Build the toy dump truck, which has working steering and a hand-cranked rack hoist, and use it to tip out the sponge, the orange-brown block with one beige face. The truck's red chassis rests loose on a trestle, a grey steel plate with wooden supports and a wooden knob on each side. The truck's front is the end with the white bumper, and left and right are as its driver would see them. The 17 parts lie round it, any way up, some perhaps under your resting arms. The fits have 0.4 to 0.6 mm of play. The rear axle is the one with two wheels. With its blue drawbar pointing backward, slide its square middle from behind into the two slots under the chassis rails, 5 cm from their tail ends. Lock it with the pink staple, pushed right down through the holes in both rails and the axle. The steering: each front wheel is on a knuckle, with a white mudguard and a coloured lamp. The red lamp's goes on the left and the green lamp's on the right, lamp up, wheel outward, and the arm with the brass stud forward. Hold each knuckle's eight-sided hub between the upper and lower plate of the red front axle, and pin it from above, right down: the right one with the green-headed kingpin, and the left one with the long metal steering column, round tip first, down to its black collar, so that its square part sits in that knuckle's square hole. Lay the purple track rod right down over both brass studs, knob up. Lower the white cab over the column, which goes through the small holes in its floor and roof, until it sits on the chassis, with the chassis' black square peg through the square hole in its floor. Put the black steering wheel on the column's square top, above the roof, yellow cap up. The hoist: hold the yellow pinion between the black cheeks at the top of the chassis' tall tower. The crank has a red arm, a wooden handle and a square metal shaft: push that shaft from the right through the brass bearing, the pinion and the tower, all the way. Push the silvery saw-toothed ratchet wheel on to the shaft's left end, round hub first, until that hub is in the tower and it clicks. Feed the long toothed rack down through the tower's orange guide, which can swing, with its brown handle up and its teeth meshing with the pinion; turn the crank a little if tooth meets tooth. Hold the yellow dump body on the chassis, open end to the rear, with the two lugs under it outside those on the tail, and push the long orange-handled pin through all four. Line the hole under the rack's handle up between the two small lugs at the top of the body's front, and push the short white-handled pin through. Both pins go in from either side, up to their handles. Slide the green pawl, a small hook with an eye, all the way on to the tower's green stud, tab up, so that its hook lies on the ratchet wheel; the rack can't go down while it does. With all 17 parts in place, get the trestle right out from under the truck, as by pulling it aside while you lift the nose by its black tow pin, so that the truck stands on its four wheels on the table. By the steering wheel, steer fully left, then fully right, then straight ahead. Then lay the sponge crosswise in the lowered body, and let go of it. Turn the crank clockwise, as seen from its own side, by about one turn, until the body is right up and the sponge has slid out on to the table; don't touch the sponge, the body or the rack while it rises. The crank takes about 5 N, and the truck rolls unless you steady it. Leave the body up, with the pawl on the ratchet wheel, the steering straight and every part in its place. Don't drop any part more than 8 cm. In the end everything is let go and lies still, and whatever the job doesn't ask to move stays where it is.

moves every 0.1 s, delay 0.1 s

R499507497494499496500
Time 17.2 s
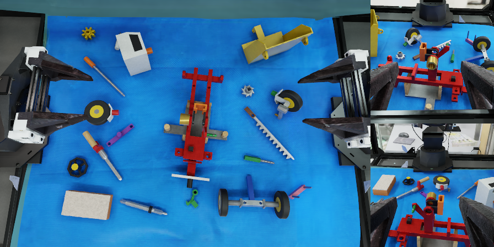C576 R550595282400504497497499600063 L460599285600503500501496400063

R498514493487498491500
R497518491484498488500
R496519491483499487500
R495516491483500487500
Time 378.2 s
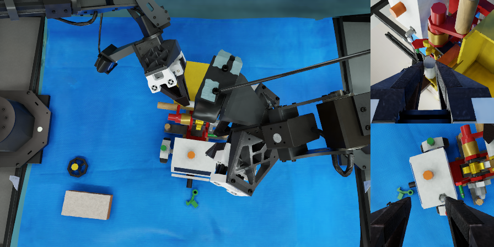C576 R511603265452588503539518590037 L502622292536564432509570570011

R497523465496510494512
R497524466497510494512
R497524466498510494506
R497527469499510494509
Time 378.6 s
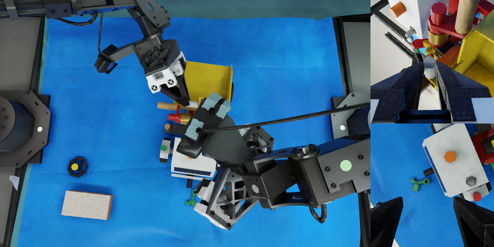C576 R510612254461592504553519583051 L502622292536564432509570570011

R497530473500509494509
R498533474501509493505
R499521482501506496500
R499522484502505496500
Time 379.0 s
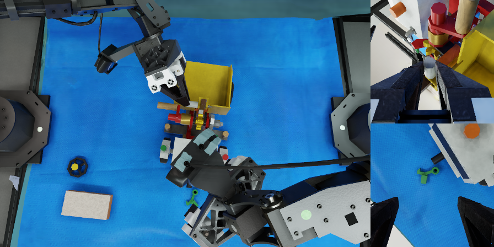C576 R509623245469595509564514575060 L502622292536564432509570570011

R498527484502506495500
R498534482503506494500
R500523486502504496500
R500522489503503497500
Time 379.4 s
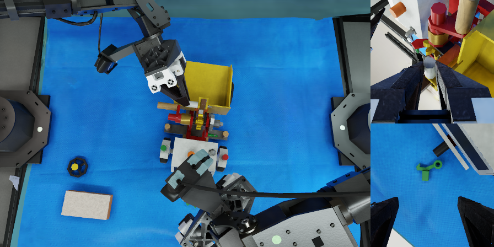C576 R508633240476596513571508570060 L502622292536564432509570570011

R499523490503503497500
R499525490503503497500
R499520491502503497500
R500516492502502498500
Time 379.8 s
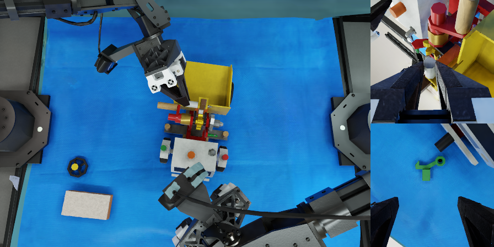C576 R508642237481597517574503567060 L502622292536564432509570570011

R500509495
R500506496501501499500
R499506498
R500507498
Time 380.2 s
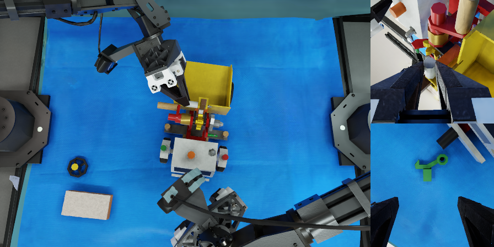C576 R508647236483597518575500566060 L502622292536564432509570570011

R500506498501500500500
R500507499
R499506500
R499505501
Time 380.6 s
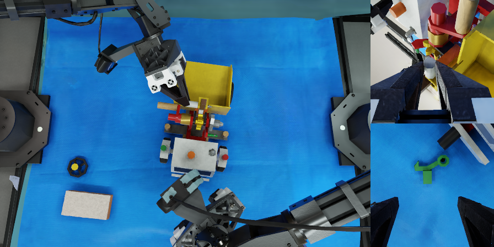C576 R508650236484597519575500566060 L502622292536564432509570570011

R500503502
R501502502
R501500502
R502501503
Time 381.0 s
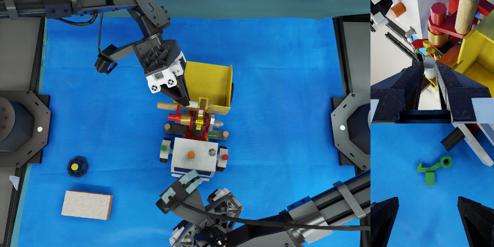C576 R507650236483597519575500566060 L502622292536564432509570570011

R501500502
R501500502
R502501502
R501501501
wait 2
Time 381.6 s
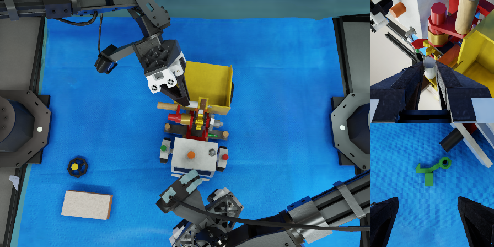C576 R507651236483597519575500566060 L502622292536564432509570570011

hold
R500509503500500499463 L499499500
R499516504500500499463 L498499500
R498519504500499499476 L498499501
R497513504500500500495 L498499501
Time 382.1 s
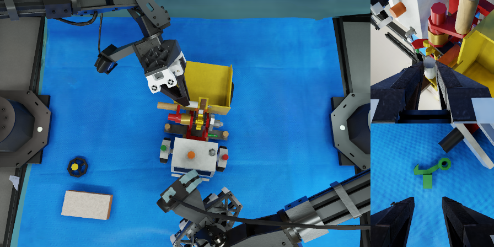C576 R507654237484597519575499566026 L502622292536564432509570570011

R497511504 L498499501
R498510503 L498500501
R498511503 L498500501
R498510503 L498500501
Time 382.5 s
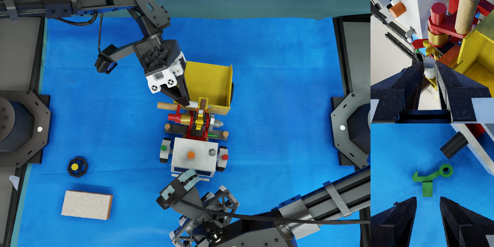C576 R507658237484597519575499567023 L502622292536564432509570570011

R499509503 L498500501
R498508503 L498500501
R498508503 L498500501
R498506502 L498500501
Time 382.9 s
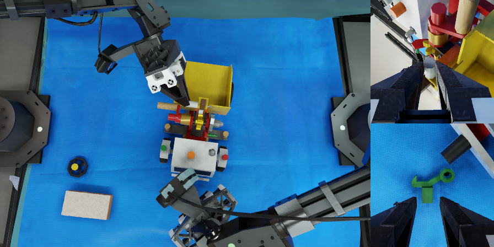C576 R506660238484597519575499567023 L502622292536564432509570570011

R499503502 L498500501
L498499501
L498500501
L498500501
L498500501
R500501502 L498500501
L498500501
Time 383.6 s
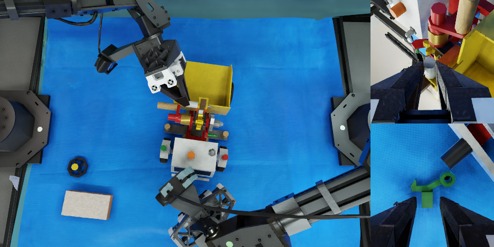C576 R506661238484597519575499566023 L502622292536564432509570570011

L498500501
L498500501
L498500501
R500499499500500500476 L498499501
R500500499500500500476 L498500501
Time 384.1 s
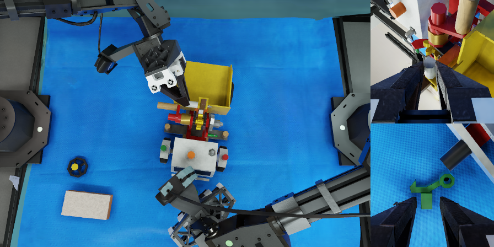C576 R506661239484597519575499566017 L502622292536564432509570570011

R500500499500500500490 L498499501
R500500499500499500491 L498500501
R500500499500500500491 L498500501
L498500501
L498500501
L498500501
L498500501
L498499501
L498499501
L498499501
L498500501
L498499501
L498500501
hold
R500488498
R500477496500499500491 L498499501
R500467486494500504491 L498500501
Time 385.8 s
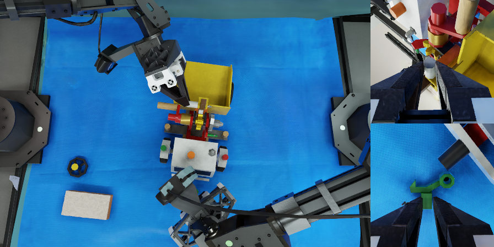C576 R506661239486597520575498566010 L502622292536564432509570570011

R500460475487500509491 L498499501
R501462474483503511491 L498499501
R505469478481506511491 L498499501
R506474484481508510491 L498499501
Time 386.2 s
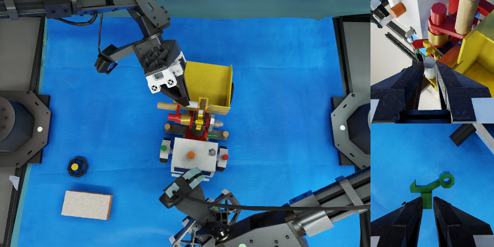C576 R507652233479597508577512563010 L502622292536564432509570570011

R506476488480508509491 L498499501
R505477492481509509491 L498499501
R505478496481511508491 L499499502
R505480499482513508490 L498499501
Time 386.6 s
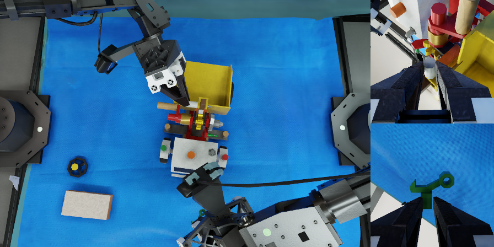C576 R509645229469594489581532549010 L502622292536564432509570570011

R505481501482513507491 L499499501
R505482503482513507491 L499499502
R505483506483513507491 L498499501
R505483509483514507491 L498499501
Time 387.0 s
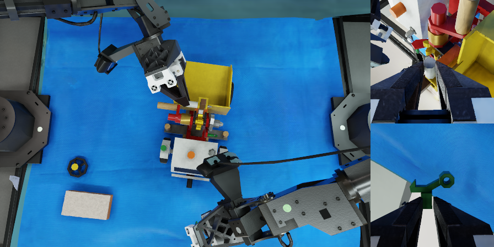C576 R511640230459588476584546527010 L502622292536564432509570570011

R505484510484515507491 L499499502
R505485511484515507491 L498499501
R505486512484515507491 L499499502
R505487513485515507491 L499499501
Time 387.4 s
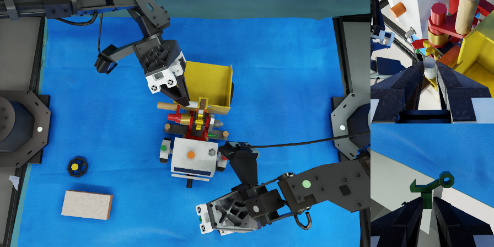C576 R513636233448579468583555502010 L502622292536564432509570570011

R505487513485516507490 L499499502
R506488514485516507491 L499499502
R506487514485516507490 L499499502
R505487514485516507491 L499499502
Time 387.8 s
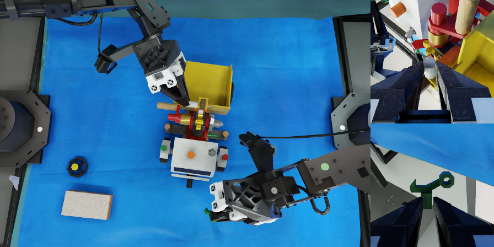C576 R516632238436569466577560476010 L502622292536564432509570570011

R506488513486515507491
R506488514486515508491
R507489514486515508491
R507489514486515508491
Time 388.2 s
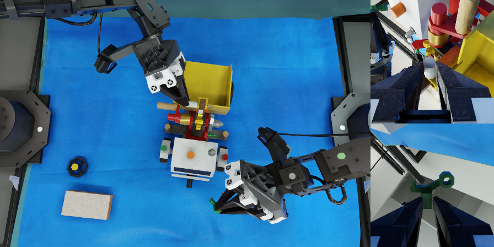C576 R518629243424557469564558451010 L502622292536564432509570570011

R508489513487515508491
R508490515487515508491
R509491517487515508491
R509493521488516507491
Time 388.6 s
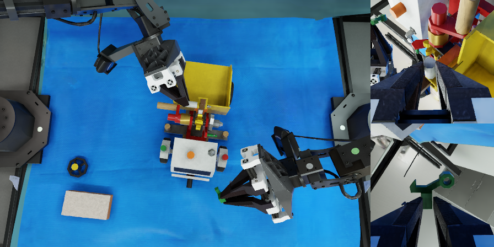C576 R520625249414544476547553430010 L502622292536564432509570570011

R509494523489517507491
R508495526490517507491
R509497529490518507491
R509498533491519507491
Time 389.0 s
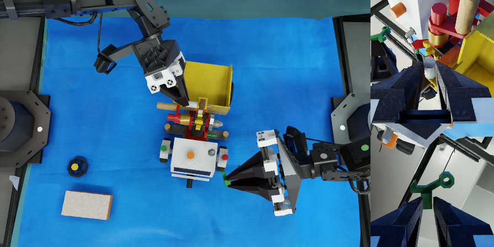C576 R523622257407534489526545415010 L501622292536564432509570570011

R509499535492519507491
R508501536494518506491
R507502532496516505491
R506503529497513503491
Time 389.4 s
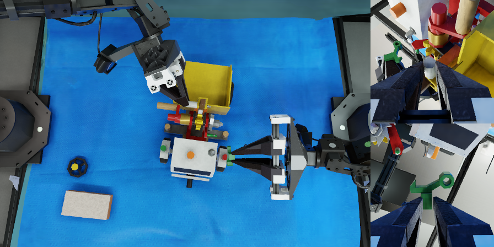C576 R526621268404525507503537407010 L501622292536564432509570570011

R504504520499509501491
R502505518500507500491
R501506516501506500491
R500507516501506500491
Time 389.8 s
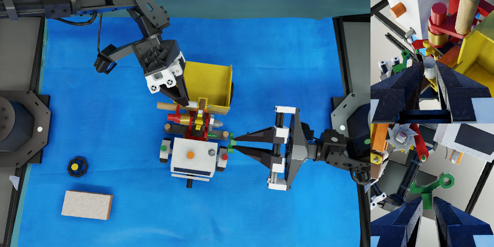C576 R526621274404523516492534406010 L501622292536564432509570570011

R501508514501505499491
R500508513501505499491
R501508510501503498491
R498508508502502498490
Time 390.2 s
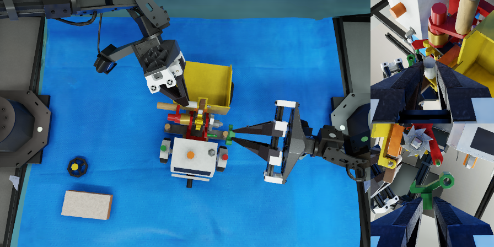C576 R526621278405522521487533407010 L501622292536564432509570570011

R495507507502502498491
R495507505
R495504503
R497503502
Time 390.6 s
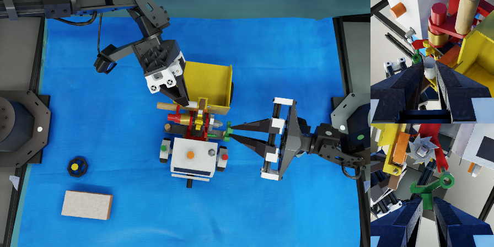C576 R526622279405523523486534407010 L501622292536564432509570570011

R498502501
R498502501
R498502501
R499502501
hold
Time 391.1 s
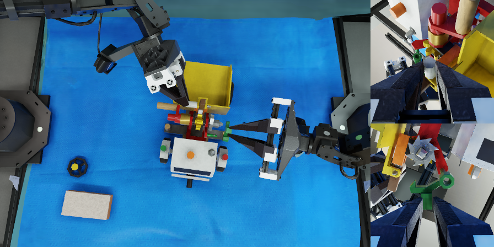C576 R525623279405523523486534407010 L501622292536564432509570570011

hold
hold
R498500501
R496500502
R495499501
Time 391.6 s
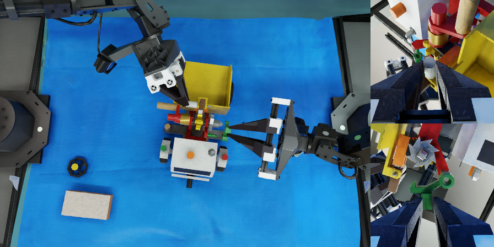C576 R525623280406523523486535407010 L501622292536564432509570570011

R494499501
R496500500
hold
hold
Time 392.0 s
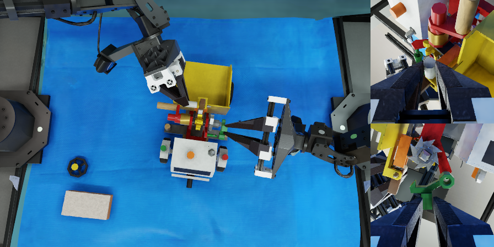C576 R523623281406523524486536408010 L501622292536564432509570570011

hold
hold
R499500499499500501491
hold
R498499500
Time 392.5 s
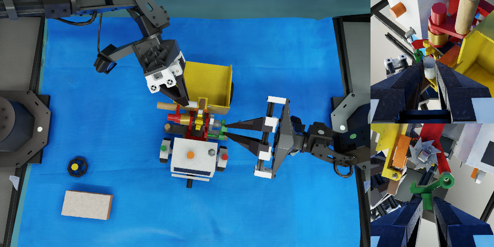C576 R523623280406523523486535407010 L501622292536564432509570570011

R497499500
R497500501
R496500501
R496501501
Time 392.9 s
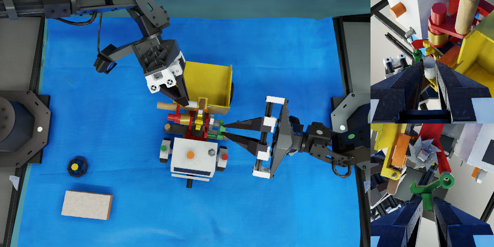C576 R522622280405522523485535407010 L501622292536564432509570570011

R496501501
R496501501
R494500500
R493500501
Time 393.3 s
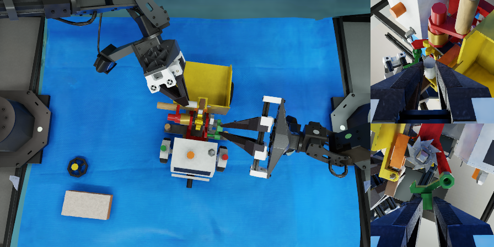C576 R520623280405523523486535407010 L501622292536564432509570570011

R493500501
R493499501
R493499501
R493500502
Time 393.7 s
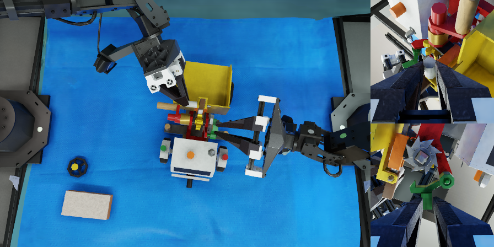C576 R518623281405523523486535407010 L501622292536564432509570570011

R493500501
R496500501
R498500500
R498500501
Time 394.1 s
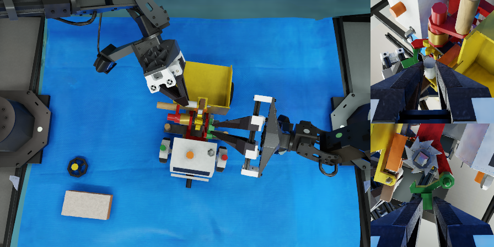C576 R517623281405523523486535407010 L501622292536564432509570570011

R498499501
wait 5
R498499501
R498499501
hold
hold
hold
R500499500
R501499499499501501491
R501499501493501502491
R501500503487501503491
R501501503485499503491
R502501504485499503491
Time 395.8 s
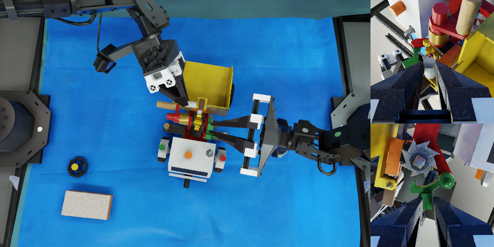C576 R516623281405523522484524404010 L501622292536564432509570570011

R502501503491499502491
R502499502497500501491
R503499501
R503499501
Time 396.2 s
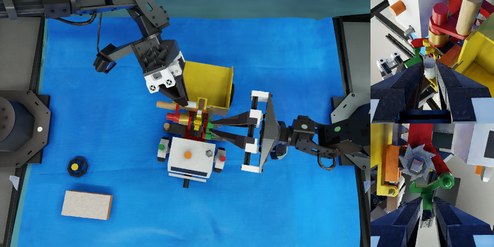C576 R516624282405524519484514402010 L501622292536564432509570570011

R502499501
R502499502
R503500502
R503499501
R503499501
R502499501
R503499501
R504500501
R504499501499500500514 L500500500500499500514
R504500500499500500512 L500500500500499500513
R504499500500500501509 L499500499500500500510
R504500500 L497501498
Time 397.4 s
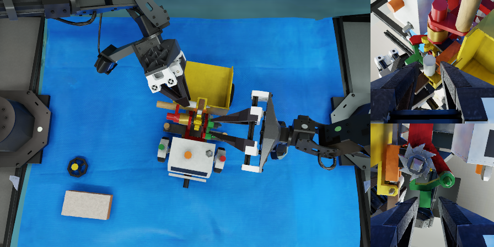C576 R516624282405524519484514402020 L502622293537563432508570571022

R504500500 L497501499
R503500500 L498501499
hold
hold
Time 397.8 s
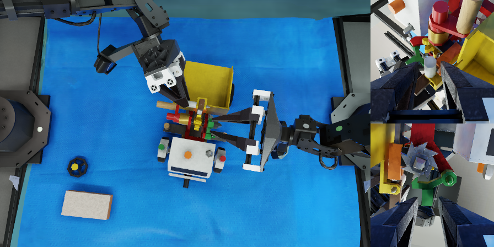C576 R517623282405523519483514402020 L502622292537563432508571570022

R514498496 L498497503
R527493494 L497494506
R527496492507496497500 L496493509
R520499492514494495500 L497491511
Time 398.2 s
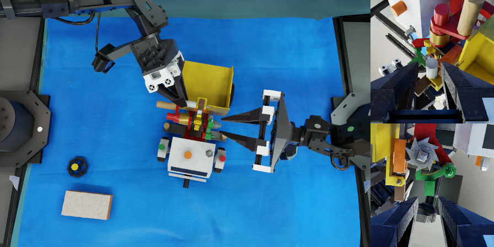C576 R522622281405523519484514402020 L500622292536564432509571570022

R512504495518493494500 L486492509503501502500
R507506496520492494500 L475492507507504505500
R505507496519492494500 L468501497510506507500
R504506497517493494500 L466511487512508509500
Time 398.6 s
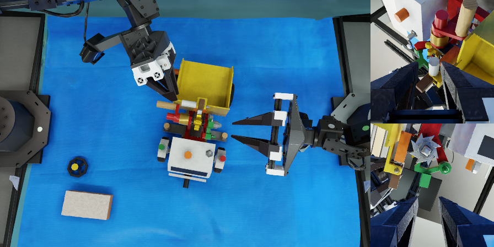C576 R527622280404525516494535407020 L494619295531568434509567574022

R503505498514495495500 L471514484510507508500
R503505498514494495500 L472516478511509508500
R503506498516493495500 L470517479512510508500
R503506498514494496500 L474515482511509507500
